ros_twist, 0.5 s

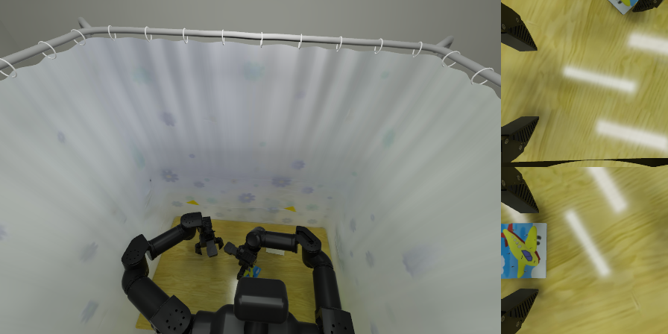R 331 48 7, 1 0 -100, 90 -43 1, 108. L 399 262 59, 0 0 -100, -36 93 0, 97. Camera -74 32 1257, 70 3 -72, 7 -100 3

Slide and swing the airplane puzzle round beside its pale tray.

right_twist: {linear: {x: -0.001, y: 0.002, z: 0.000}, angular: {x: 0.00, y: 0.00, z: 0.00}}
right_gripper: {position: 0.107}
left_twist: {linear: {x: 0.000, y: -0.001, z: -0.001}, angular: {x: 0.00, y: 0.00, z: 0.00}}
left_gripper: {position: 0.097}
